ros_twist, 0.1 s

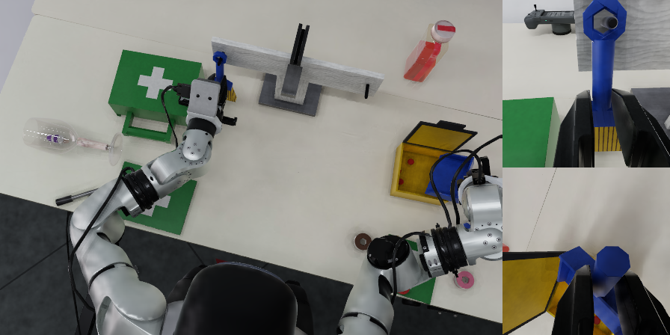R 362 -334 115, 52 -24 -82, -82 -40 -41, 14. L 431 150 119, 97 0 -24, 0 -100 1, 14. Camera 74 -2 940, 25 6 -97, 24 -97 0

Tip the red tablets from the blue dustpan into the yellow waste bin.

right_twist: {linear: {x: 0.000, y: 0.000, z: 0.000}, angular: {x: 0.00, y: 0.00, z: 0.00}}
right_gripper: {position: 0.000}
left_twist: {linear: {x: -0.005, y: 0.001, z: -0.001}, angular: {x: 0.00, y: 0.00, z: 0.00}}
left_gripper: {position: 0.000}
